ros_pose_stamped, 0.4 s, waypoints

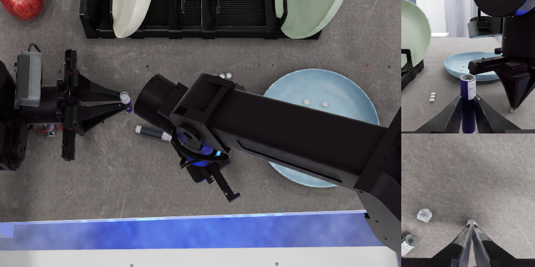R 213 7 20, 1 1 -100, -86 -50 -1, 3. L 288 121 90, 4 -100 0, -100 -4 1, 12. Camera 2 23 845, 30 -2 -95, -1 -100 2
right_pose: {position: {x: 0.2134, y: 0.0068, z: 0.0202}, orientation: {x: -0.867, y: 0.498, z: 0.000, w: 0.006}}
right_gripper: {position: 0.0026}
left_pose: {position: {x: 0.2881, y: 0.1207, z: 0.0900}, orientation: {x: 0.511, y: -0.489, z: 0.508, w: 0.492}}
left_gripper: {position: 0.0117}

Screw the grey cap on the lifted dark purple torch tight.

right_pose: {position: {x: 0.2169, y: 0.0020, z: 0.0683}, orientation: {x: -0.971, y: 0.240, z: 0.001, w: -0.002}}
right_gripper: {position: 0.0000}
left_pose: {position: {x: 0.2887, y: 0.1206, z: 0.0903}, orientation: {x: 0.512, y: -0.493, z: 0.505, w: 0.489}}
left_gripper: {position: 0.0000}
